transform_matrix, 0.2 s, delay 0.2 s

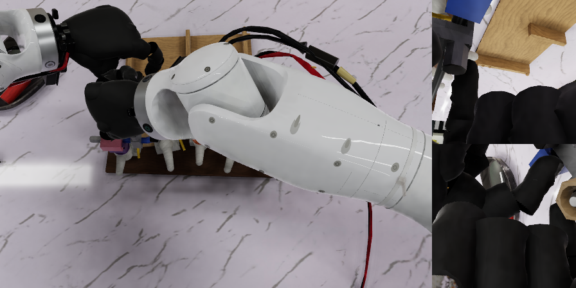R 434 136 134, 45 -4 -89, -8 -100 1, 33, tips -20 -119 209, -10 -159 203, -24 -125 103, -9 -127 94, 10 -120 89. L 481 130 127, -36 -38 -85, 76 -65 -3, 22, tips -3 144 194, 1 166 187, -15 136 94, 0 135 82, 16 127 79. Camera 151 -2 700, 35 2 -93, 0 -100 -2
right matrix: 0.888 -0.075 0.454 0.434 -0.064 -0.997 -0.040 0.136 0.455 0.006 -0.890 0.134; gripper: 0.033; thumb: -0.020 -0.119 0.209; index: -0.010 -0.159 0.203; middle: -0.024 -0.125 0.103; ring: -0.009 -0.127 0.094; little: 0.010 -0.120 0.089
left matrix: 0.538 0.761 -0.362 0.481 0.661 -0.648 -0.379 0.130 -0.523 -0.035 -0.852 0.127; gripper: 0.022; thumb: -0.003 0.144 0.194; index: 0.001 0.166 0.187; middle: -0.015 0.136 0.094; ring: 0.000 0.135 0.082; little: 0.016 0.127 0.079

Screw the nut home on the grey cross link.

right matrix: 0.891 0.004 0.453 0.410 0.007 -1.000 -0.006 0.127 0.453 0.009 -0.891 0.152; gripper: 0.037; thumb: -0.019 -0.120 0.209; index: -0.010 -0.159 0.202
left matrix: 0.501 0.796 -0.341 0.472 0.679 -0.605 -0.416 0.137 -0.537 -0.023 -0.843 0.152; gripper: 0.048; thumb: -0.009 0.137 0.198; index: -0.002 0.173 0.191
